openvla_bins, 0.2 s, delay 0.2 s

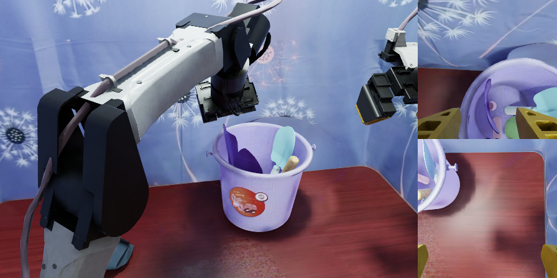R 313 -39 559, -9 50 86, 99 -7 15, 94. L 32 -55 674, 0 30 95, 97 -24 7, 44. Camera 563, 0 -85 -53

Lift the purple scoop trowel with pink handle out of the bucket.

128 128 128 128 128 128 255 128 129 129 128 128 128 115
